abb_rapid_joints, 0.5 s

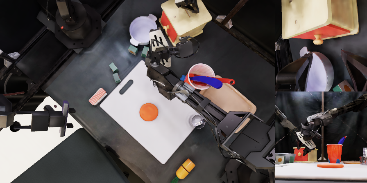R joints -3 46 -24 -60 57 154, 181 139 71, 74 31 -59, -26 -67 -69, 53. L joints 53 8 23 -60 28 80, 346 112 126, 26 -71 -66, 94 35 -1, 53. Camera -106 10 705, 8 10 -99, 66 -75 -2
T_ROB_R: MoveAbsJ [-3.5,45.9,-24.0,-59.8,57.2,153.6], vmax, fine, tool0;
T_ROB_R: g_MoveTo 52.8;
T_ROB_L: MoveAbsJ [53.4,8.2,23.5,-60.0,28.1,80.2], vmax, fine, tool0;
T_ROB_L: g_MoveTo 52.8;

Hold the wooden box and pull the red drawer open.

T_ROB_R: MoveAbsJ [-5.4,48.3,-28.3,-60.6,57.0,153.0], vmax, fine, tool0;
